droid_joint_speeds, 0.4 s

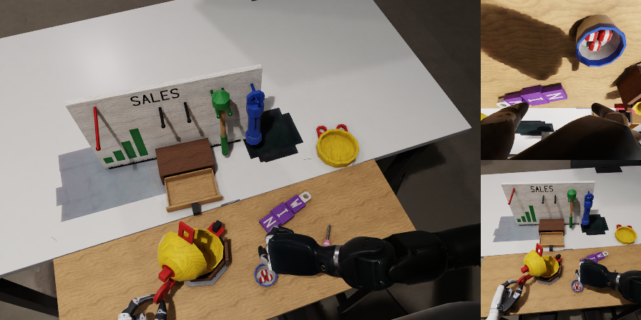R joints -50 -45 71 -34 -76 -5 34, 369 -68 73, 49 2 -87, -5 100 0, 67, tips -31 69 171, -32 150 178, -32 98 117, -52 101 114, -69 103 109. L joints 4 46 -48 -31 -28 4 53, 323 184 69, 63 -78 -6, 77 63 -7, 7, tips -7 94 171, -7 128 182, 6 98 122, 25 101 123, 44 103 122. Camera 141 72 862, 48 -13 -87, -25 -97 0

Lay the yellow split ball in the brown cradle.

[0.00, 0.00, 0.00, 0.00, 0.00, 0.00, 0.00, 0.27, 0.000, 0.000, 0.000, 0.000, 0.000, 0.000, 0.000, 0.000, 0.000, 0.000, 0.000, 0.000, 0.000, 0.000, 0.000, 0.00, -0.01, 0.00, 0.02, 0.02, -0.04, -0.01, 0.70, 0.000, -0.013, 0.004, 0.000, 0.014, 0.005, 0.000, 0.000, 0.000, 0.000, 0.000, 0.000, 0.000, 0.000, 0.000]
